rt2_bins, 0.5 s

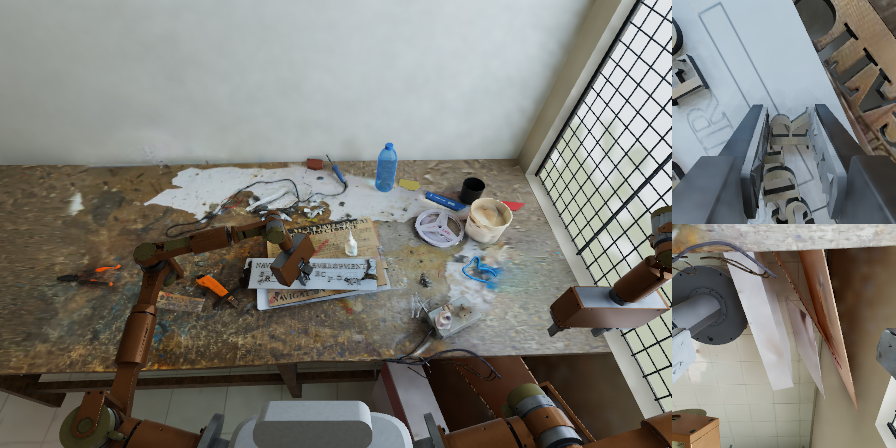R 196 -532 333, -1 2 -100, -1 -100 -2, 84. L 493 84 36, -16 -25 -96, -88 48 2, 16. Camera -85 -40 1053, 63 1 -78, 0 -100 -2

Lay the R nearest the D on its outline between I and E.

0 128 128 128 128 128 128 1 129 129 137 128 128 128 209
